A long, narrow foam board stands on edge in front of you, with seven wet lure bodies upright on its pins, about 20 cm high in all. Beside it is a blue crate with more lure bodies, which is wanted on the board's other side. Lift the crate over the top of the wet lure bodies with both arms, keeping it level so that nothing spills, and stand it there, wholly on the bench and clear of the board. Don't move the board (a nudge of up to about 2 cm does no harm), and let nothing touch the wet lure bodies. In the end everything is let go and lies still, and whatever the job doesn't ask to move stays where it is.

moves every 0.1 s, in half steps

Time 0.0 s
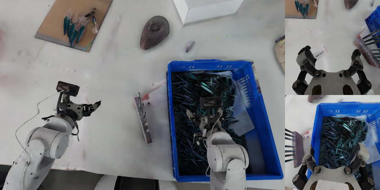C570 R559684304496559580600500504120e564675180 L440678316522559578597499474120e387660201

R502512518506500499465 L518494514496500500500
R503524538510500501465 L534490528490502499500
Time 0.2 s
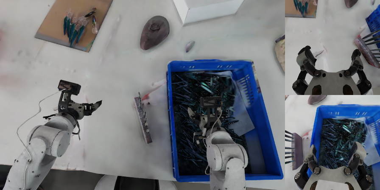C570 R559685306497556582600500504099e564675181 L442679317521562575597499474120e388661205

R533538542504498501460 L563476551486504498492
R568538542502498504460 L578470565482502500492
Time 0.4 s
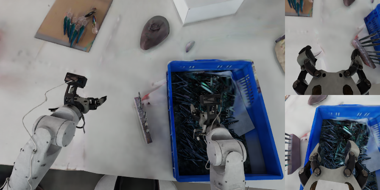C570 R563689311494555583600501506071e565675183 L448678322522567570596496473116e393661216

R613524520492500503467 L597458581482504500487
R634512496482500504484 L606456590478506499491
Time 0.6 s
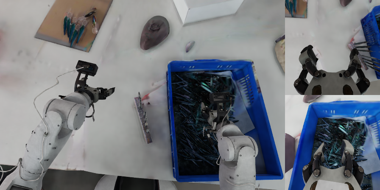C570 R573692311492559580600504508049e570674185 L458675329523573564596494472108e400660231

R648498490482500502500 L610454591478504499488e585438655
R646498490480500502500 L611456587476504499492e586416641
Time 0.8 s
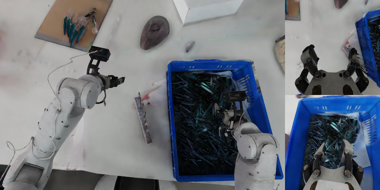C570 R587693310490565576599506509047e577671189 L469671338524579556595491472101e410654246

R646500490480500502500 L616462572480504500486
R646498490480500504500 L624466559484504500490
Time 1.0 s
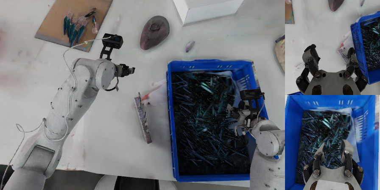C570 R601693309488570570599508509047e584667193 L481668345525583550595489471093e420646256

R645504486476500505500 L635480530492504499484
R644504488474498505500 L638488509498504500488e587444534
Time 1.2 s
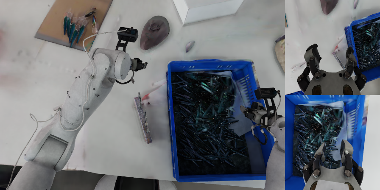C570 R616694307485576563599510510047e591661198 L495666347526584548595487470083e430640261

R628506490476498505500 L640498491500506500483e581454520
R612506492479500507500e564418559 L633496488504504500488
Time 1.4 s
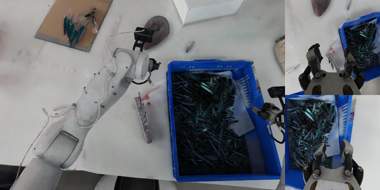C570 R628695306483581557599514510047e598654205 L509666347527583548594487469073e439635262

R584506494483500506500e550424548 L636504477504504500483
R571502491484500502500 L636510471502504500488
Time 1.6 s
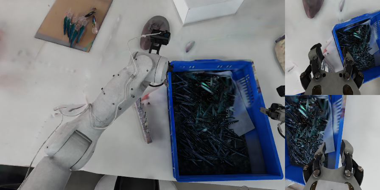C570 R636696305481584551598516510047e602648209 L523667344529582549594487468063e448633261

R534500498492500501500 L608540446500498498486
R512496503 L579566424498492498491
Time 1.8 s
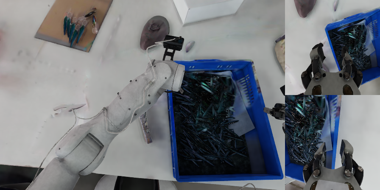C570 R638696305481585549598516510047e603645212 L533671339528582550594486470055e455633258

Re513484494 L537594405492488499492e502558464
Re515482490 L510598398492488497500e479570460
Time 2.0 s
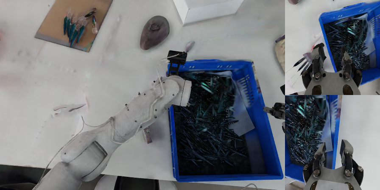C570 R638696305481584550598516510047e604644211 L536680329527583549596484475050e455639254

R505502495 L491592412494488501500
L492584418494490499500
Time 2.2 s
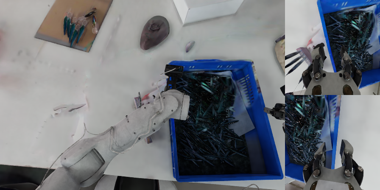C570 R639696305482585549598516509047e605643211 L535689320524584549597484480049e453646250

L496560436496492499500
L494550450496494500500
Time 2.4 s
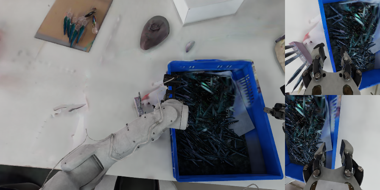C570 R639696305481585549598516510047e605643211 L535695314523585548597483483049e452650247

Re511486493 L499524476
Re511486495 L499510492e504510485
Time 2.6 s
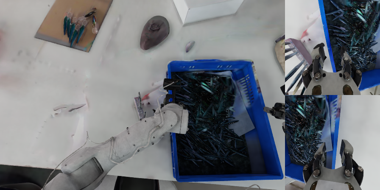C570 R639696305481585550598516509047e606642210 L535697312523585548597484483049e452652245

R503502496 Le505506489
L501500496
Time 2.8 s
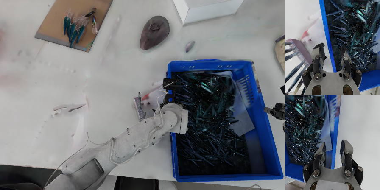C570 R639696305482585549598516509047e606642210 L534697312523585548597484483049e452652244

hold
hold
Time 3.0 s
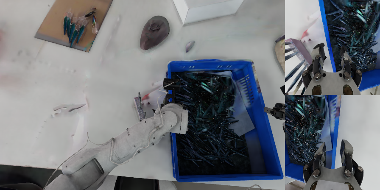C570 R639696305481585549598516509047e606642210 L535697312523585548597483483049e452652244

hold
hold
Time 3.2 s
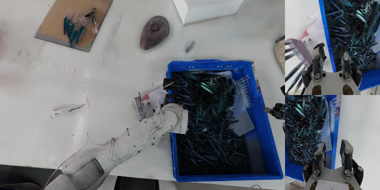C570 R639696305481585549598516509047e606642210 L535697312523585548597483483049e452652244

hold
hold
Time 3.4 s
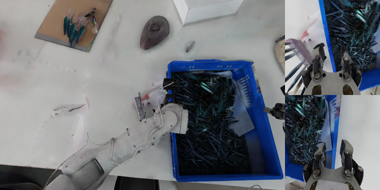C570 R639696305481585549598516509047e606642210 L535697312523585548597483483049e452652244

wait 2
R498518500 L499518494500498500494
R498534502 L499536488500496500494
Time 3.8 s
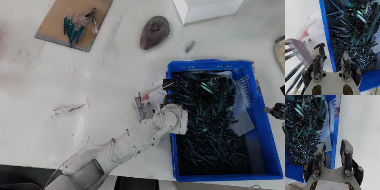C570 R639698305482585550598516509047e606642210 L534699312522584549597483484046e452653243

R496554499498498502494 L499552478498496500493
R496560500498498502494 L499558476498494500500
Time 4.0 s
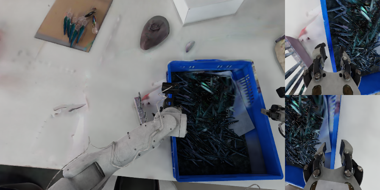C570 R639703305481585549598516510043e605643211 L534704310521584549598483486042e453655240

R496560502500500500493 L499562474498494498495e516524450
R494558503 L501564472496494499500e518524447
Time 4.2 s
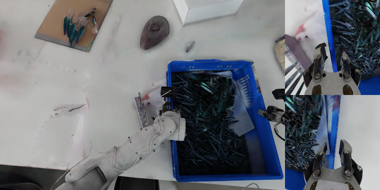C570 R639709305481585550598516510039e604644213 L534710308521584550598483488039e454657235

R494548501 L501554472496496499500
R496536500 L500538482498498500500
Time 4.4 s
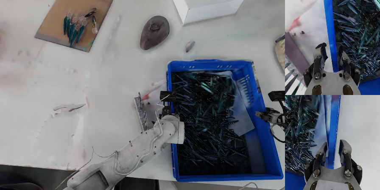C570 R638714305481585550598516510038e603644214 L534714306520585549598483489038e455659232

R498516502500500502478 L501518492498498500477
R498504502498500502478 L499510494498498500477
